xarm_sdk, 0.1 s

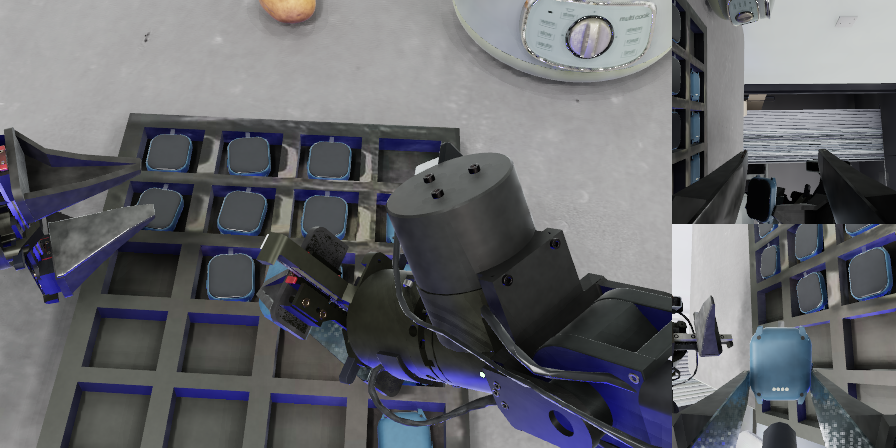R 245 45 143, 34 72 -61, 3 -66 -75, 38. L 302 172 160, 49 -87 2, -1 2 100, 48. Camera -34 -38 625, 58 11 -80, 19 -98 0
right.set_servo_cartesian([245.2, 45.2, 142.7, -129.0, -14.1, -14.2])
right.set_gripper_position(366)
left.set_servo_cartesian([301.8, 172.0, 159.8, 88.9, 0.1, 29.1])
left.set_gripper_position(468)

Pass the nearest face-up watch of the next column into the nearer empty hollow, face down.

right.set_servo_cartesian([226.8, 35.1, 120.9, -149.1, -16.7, -6.3])
right.set_gripper_position(259)
left.set_servo_cartesian([300.9, 172.8, 158.0, 89.3, 0.6, 29.2])
left.set_gripper_position(475)
